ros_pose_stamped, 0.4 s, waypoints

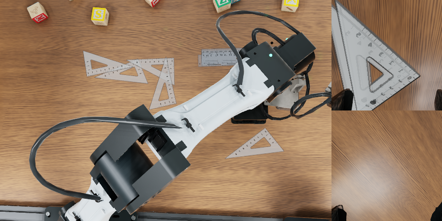R 220 -270 145, 2 2 -100, 80 -60 1, 73. L 269 -68 31, -2 6 -100, -100 -3 2, 66. Camera 139 2 851, 13 11 -99, 3 -99 -11
right_pose: {position: {x: 0.2205, y: -0.2699, z: 0.1447}, orientation: {x: -0.894, y: -0.447, z: -0.012, w: 0.003}}
right_gripper: {position: 0.0733}
left_pose: {position: {x: 0.2689, y: -0.0677, z: 0.0314}, orientation: {x: -0.718, y: 0.695, z: 0.028, w: 0.012}}
left_gripper: {position: 0.0659}

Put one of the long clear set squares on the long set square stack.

right_pose: {position: {x: 0.2205, y: -0.2699, z: 0.1447}, orientation: {x: -0.894, y: -0.447, z: -0.012, w: 0.002}}
right_gripper: {position: 0.0745}
left_pose: {position: {x: 0.2825, y: -0.0384, z: 0.0790}, orientation: {x: -0.827, y: 0.562, z: 0.008, w: 0.008}}
left_gripper: {position: 0.0669}
